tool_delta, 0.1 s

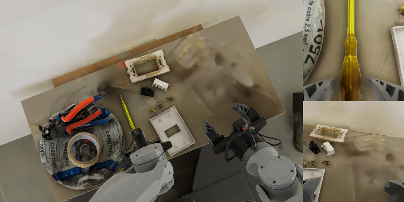R 185 1136 225, -39 58 71, 87 -3 50, 79. L -28 1256 156, -12 94 31, 92 -1 38, 39. Camera 1276, 0 97 23, 100 0 0

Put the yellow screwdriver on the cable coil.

L502499503501501500461
